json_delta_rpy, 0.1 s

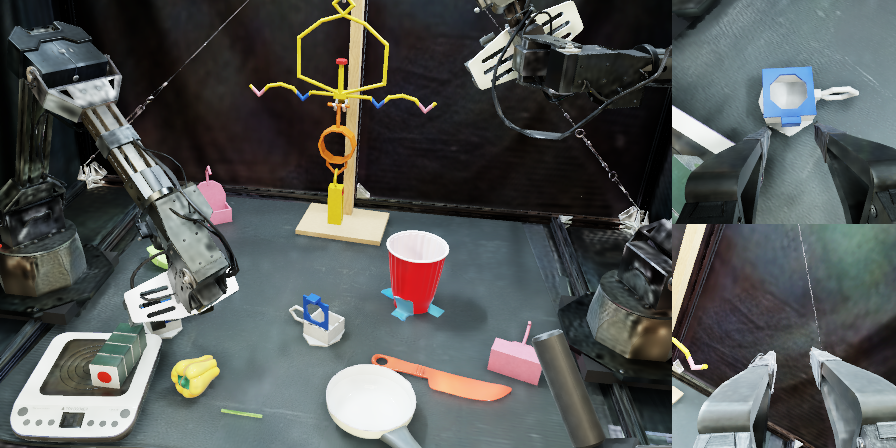R 139 -223 436, 97 24 -1, 21 -82 53, 25. L -86 219 50, 53 46 -71, 66 -75 0, 32. Camera -808 -98 618, 88 9 -47, 12 -99 4

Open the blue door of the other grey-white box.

{"left": {"position": {"x": 1.3, "y": 1.5, "z": -2.2}, "grip": 0.52}}
